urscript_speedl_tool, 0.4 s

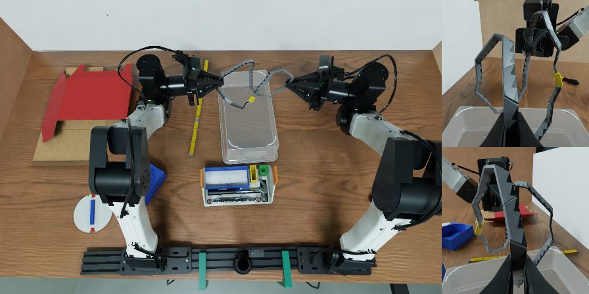R 175 575 409, -98 -1 22, 22 1 98, 9. L -14 588 428, 99 0 10, 10 -2 -99, 9. Camera 820, -2 93 37, 100 2 0

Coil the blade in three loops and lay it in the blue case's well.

speedl(in_tool([0.000, -0.004, 0.018, 0.03, -0.01, 0.66]), a=5) # right
rq_move(255) # right
speedl(in_tool([0.000, 0.004, 0.019, -0.03, 0.00, 0.65]), a=5) # left
rq_move(255) # left
